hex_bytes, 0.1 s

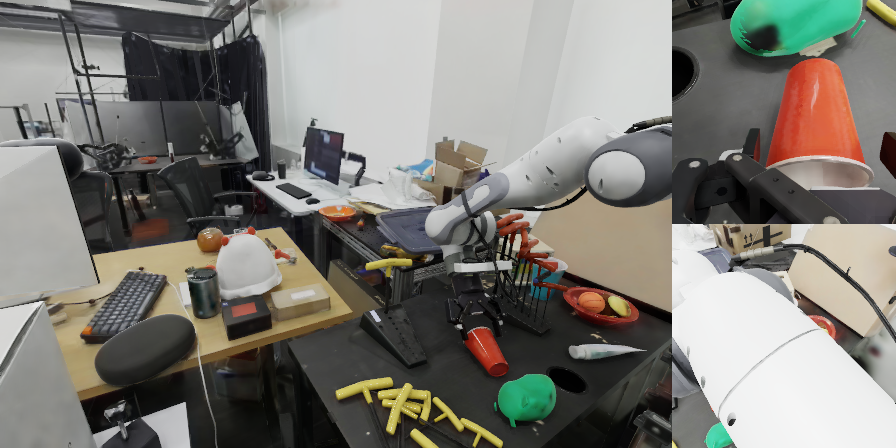R 369 556 655, 11 67 -73, -99 1 -13, 87. Camera 611, 0 36 93, 100 -1 0

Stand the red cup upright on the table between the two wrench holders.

806804856800800800000
